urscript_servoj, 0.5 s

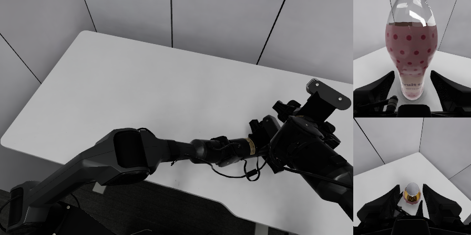R joints 31 86 -56 -61 53 93, 371 -267 226, 69 -39 -61, -49 -87 0, 55. L joints -57 146 -106 -2 -16 5, 370 -266 80, 51 -79 -33, -85 -53 -1, 88. Camera 20 -39 696, 48 14 -86, 28 -96 0
servoj([0.5458, 1.4971, -0.9797, -1.0569, 0.9291, 1.6261]) # right
rq_move(113) # right
servoj([-1.0015, 2.5438, -1.8559, -0.0359, -0.2794, 0.0866]) # left
rq_move(29) # left

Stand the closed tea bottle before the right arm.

servoj([0.5501, 1.4830, -0.9830, -1.0477, 0.9304, 1.5881]) # right
rq_move(77) # right
servoj([-1.0004, 2.5066, -1.8111, -0.0587, -0.3020, 0.1081]) # left
rq_move(0) # left
